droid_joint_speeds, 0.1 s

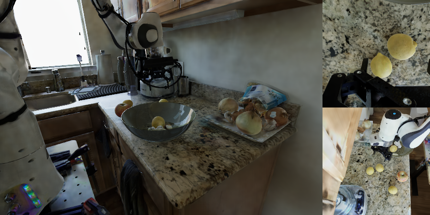R joints -9 10 28 -127 -4 146 -38, 556 194 141, 15 8 -99, -85 53 -8, 88. Camera 112 -474 348, 52 77 -36, 82 -57 -3

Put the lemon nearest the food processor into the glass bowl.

[0.33, 0.42, -0.16, 0.45, -0.31, -0.03, 0.30, 0.00]
